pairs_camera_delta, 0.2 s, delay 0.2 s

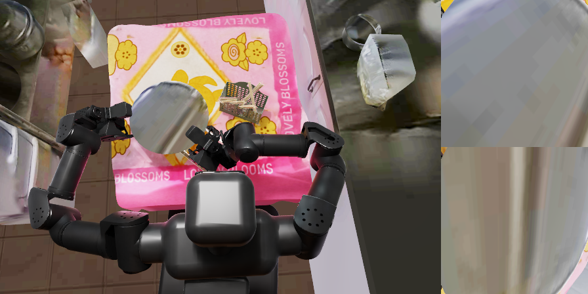R -89 -34 1217, -46 -32 83, 61 -79 4, 103. L -344 -100 1230, 51 2 86, 15 98 -11, 105. Camera 1244, -1 -29 -96

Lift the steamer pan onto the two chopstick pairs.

R: position x=+28 y=+49 z=-26 rotation rx=+0.2 ry=-1.2 rz=+1.4 grip=-2 | L: position x=+52 y=+49 z=-17 rotation rx=-0.4 ry=+2.3 rz=+3.1
